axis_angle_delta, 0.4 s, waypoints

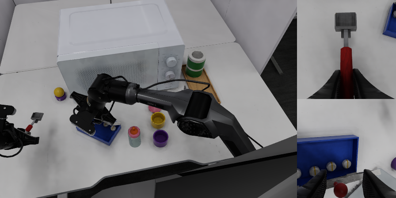R 317 154 118, 25 32 -91, 55 73 41, 43. L 264 353 150, 51 -16 -84, -30 -95 -1, 14. Camera -142 37 796, 58 -12 -80, -19 -98 0

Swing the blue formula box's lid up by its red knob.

right position: 1.7 -1.0 -1.5; rotation: -0.59 0.80 0.11 1.0; gripper: 4.4
left position: 0.0 0.0 0.0; gripper: 0.0
